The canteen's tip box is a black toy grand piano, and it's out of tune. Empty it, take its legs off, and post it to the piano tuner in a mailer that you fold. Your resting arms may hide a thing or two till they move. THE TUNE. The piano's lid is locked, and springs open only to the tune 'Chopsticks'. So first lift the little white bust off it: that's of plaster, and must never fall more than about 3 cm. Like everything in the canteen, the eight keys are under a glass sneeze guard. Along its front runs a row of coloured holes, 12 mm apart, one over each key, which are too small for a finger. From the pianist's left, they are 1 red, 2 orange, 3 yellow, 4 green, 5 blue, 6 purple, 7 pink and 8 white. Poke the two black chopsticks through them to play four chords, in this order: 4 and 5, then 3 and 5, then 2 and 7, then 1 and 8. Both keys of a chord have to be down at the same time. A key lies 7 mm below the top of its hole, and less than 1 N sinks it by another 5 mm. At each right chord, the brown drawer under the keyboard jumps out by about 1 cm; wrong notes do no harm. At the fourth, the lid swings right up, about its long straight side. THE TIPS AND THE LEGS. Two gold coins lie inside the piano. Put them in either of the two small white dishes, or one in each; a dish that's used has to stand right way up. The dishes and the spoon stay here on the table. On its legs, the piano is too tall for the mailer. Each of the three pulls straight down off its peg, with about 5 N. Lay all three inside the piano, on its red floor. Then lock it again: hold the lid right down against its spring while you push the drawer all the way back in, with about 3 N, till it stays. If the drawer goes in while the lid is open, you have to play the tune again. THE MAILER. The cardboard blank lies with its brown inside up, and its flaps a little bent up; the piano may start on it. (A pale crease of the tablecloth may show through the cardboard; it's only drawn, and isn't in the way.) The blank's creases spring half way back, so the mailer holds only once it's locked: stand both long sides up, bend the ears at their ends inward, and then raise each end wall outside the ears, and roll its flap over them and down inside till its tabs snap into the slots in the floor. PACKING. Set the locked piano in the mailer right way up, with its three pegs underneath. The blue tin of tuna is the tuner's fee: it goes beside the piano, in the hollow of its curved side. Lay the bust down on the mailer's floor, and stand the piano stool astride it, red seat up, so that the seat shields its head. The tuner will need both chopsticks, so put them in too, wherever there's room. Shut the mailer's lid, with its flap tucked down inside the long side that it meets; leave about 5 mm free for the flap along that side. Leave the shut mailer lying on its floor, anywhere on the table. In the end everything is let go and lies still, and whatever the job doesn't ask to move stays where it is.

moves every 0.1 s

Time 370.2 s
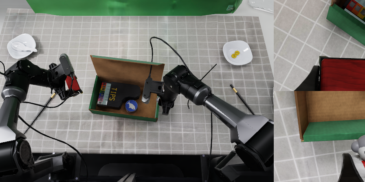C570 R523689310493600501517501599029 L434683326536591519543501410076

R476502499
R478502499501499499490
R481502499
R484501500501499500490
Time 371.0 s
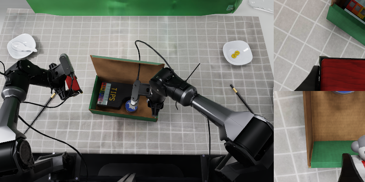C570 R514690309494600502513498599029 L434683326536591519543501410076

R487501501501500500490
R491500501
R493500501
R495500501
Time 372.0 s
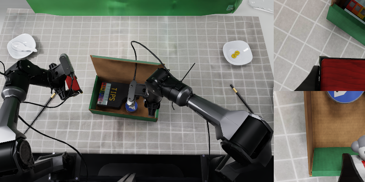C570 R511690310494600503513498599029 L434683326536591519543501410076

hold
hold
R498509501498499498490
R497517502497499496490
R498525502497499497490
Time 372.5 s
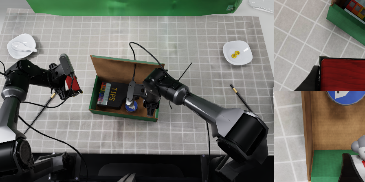C570 R511694310496600501513499599029 L434683326536591519543501410076

R499529501
R500529501
R501527499499500499490
R501523498
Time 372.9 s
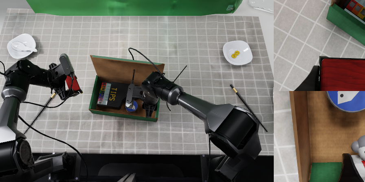C570 R510702311497600500512500599029 L434683326536591519543501410076

R502519498
R503516498
R503514498
R503513498
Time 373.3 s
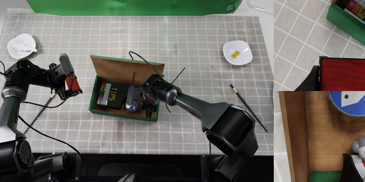C570 R510707310497600500512500599029 L434683326536591519543501410076

R503511498
R504511498
R504511498
R504509498
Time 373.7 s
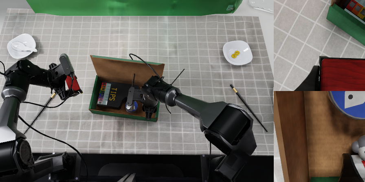C570 R510709310497600500512500599029 L434683326536591519543501410076

R504507498
R504504498
R504503498
R504503498
R503503498
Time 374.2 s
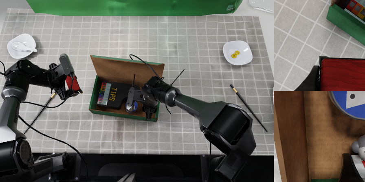C570 R510710310497600500512500599029 L434683326536591519543501410076

R503503498
R503502499
R503502499
R502502499
R502502499
R502502499
R502502499
R502502499
R502502499
R502502499
R502501499
hold
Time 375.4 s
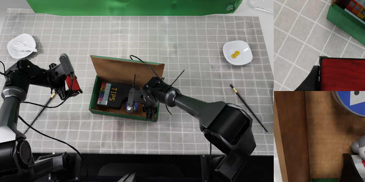C570 R511710310498600500512500599029 L434683326536591519543501410076

hold
hold
R501500500500500499516 L510501492498507502490
R501500500500500499516 L521503483497514504490
R501485500500500500511 L529504478497519506490
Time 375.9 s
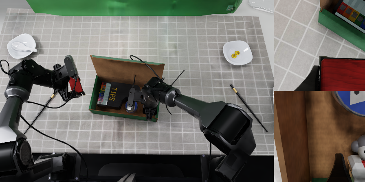C570 R511710310498600500512500599044 L439684323536592514536500407076

R501470500 L531503477498521506490
R500471501 L521501485499515505490
R499464501 L524499488500515504490
R499460501 L531498489500516504490
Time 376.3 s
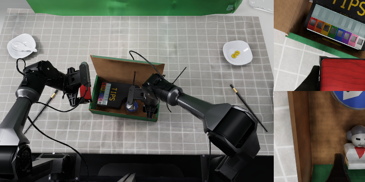C570 R511703310498600500512501599044 L448685318534594505517499401076

R500464501 L527497492500514503490
R511468500499502503500 L530496496500512503490
R522472499498505505500 L534496499501511502490
R528472498498506506500 L539496499501512502490
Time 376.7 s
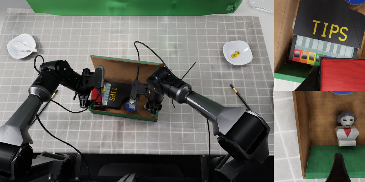C570 R515693311495600500516501599044 L460684316533594499501498400076

R534480498497508506500 L541495500501510500490
R539488500496509505500 L542495502501508500490
R540493502496509504500 L541495502501507499490
R540496503496509504481 L542496502502506499490
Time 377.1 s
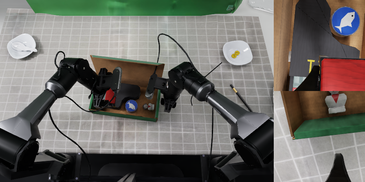C570 R528690312490599497526505596040 L473684315533594494490497401076

R540497504497510504481 L543496502502505498490
R539498504497510504491 L543496502502504498490
R539499505498510504500 L544496502502503497490
R539500506499510504500 L546496501502502496490
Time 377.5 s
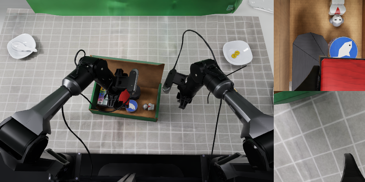C570 R542691314487599495538510592026 L487684314534594492484497401076

R538501507500510503500 L546496500501501496490
R538502507501511503500 L546499500501500495490
R538502508501512503500 L546501500501500495490
R537502508502511503500 L545502500501499495490
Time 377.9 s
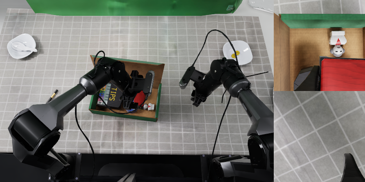C570 R556693315484599496550512586026 L501685312536593490481496402076

R538502507502511503500 L532500501502499496490
R539503506503511502500 L518497502502499497490
R538502506503511502500 L508495504502499498490
R539503505504511502500 L505495504502499498490
